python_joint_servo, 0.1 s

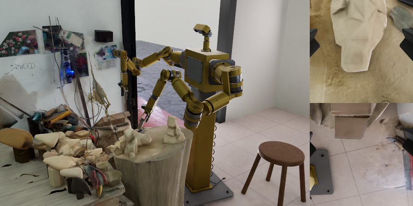R joints -47 40 86 -100 58 134 28, 437 -459 86, 3 1 -100, 2 -100 -1, 91. L joints 11 57 -26 -103 -73 92 -40, 489 216 135, 26 -32 -91, -66 -75 8, 87. Camera 939 1677 841, -32 -88 -34, -94 34 0
right.servo_j([-0.826, 0.705, 1.497, -1.749, 1.004, 2.344, 0.488])
right.gripper.move(0.091)
left.servo_j([0.195, 0.996, -0.457, -1.803, -1.266, 1.597, -0.695])
left.gripper.move(0.087)

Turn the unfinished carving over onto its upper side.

left.servo_j([0.240, 0.977, -0.453, -1.833, -1.238, 1.579, -0.697])
left.gripper.move(0.088)
